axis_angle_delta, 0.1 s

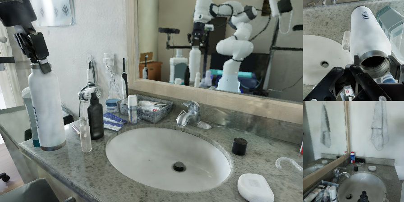R 237 233 275, 24 3 -97, -7 100 1, 49. Camera 85 -356 363, 65 68 -33, 72 -69 0

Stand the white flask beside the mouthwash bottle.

position: 0.9 -0.3 -1.9; rotation: -0.21 -0.41 -0.89 2.6; gripper: 0.9
